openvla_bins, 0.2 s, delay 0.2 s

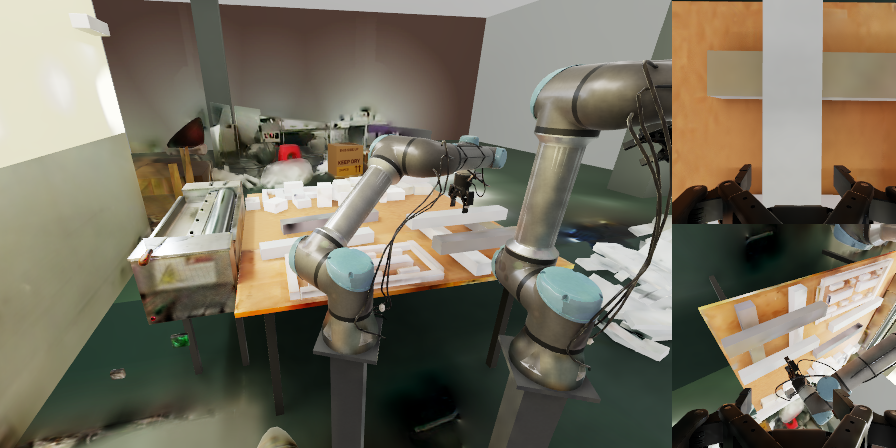R 832 -193 872, -49 33 81, -85 -40 -35, 88. L 553 -64 1404, 0 92 38, 23 37 -90, 88. Camera 597, -1 -92 -39

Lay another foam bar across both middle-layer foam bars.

128 128 128 128 128 128 255 128 123 126 128 128 128 254
